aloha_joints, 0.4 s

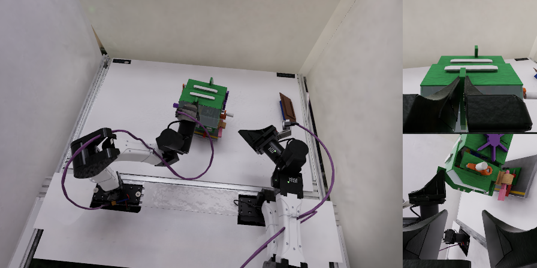R joints -5 26 24 -6 -42 59, 215 -186 244, 78 61 -10, 20 -40 -90, 56. L joints -64 94 43 76 -51 20, 309 7 276, 95 -15 28, -16 -99 0, 8. Camera -161 -50 922, 47 3 -88, 10 -99 2
[-1.115, 1.633, 0.755, 1.327, -0.895, 0.352, 0.09, -0.091, 0.447, 0.417, -0.098, -0.736, 1.035, 0.64]

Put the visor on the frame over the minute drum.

[-1.123, 1.654, 0.735, 1.373, -0.897, 0.357, 0.00, -0.091, 0.447, 0.417, -0.098, -0.736, 1.035, 0.64]
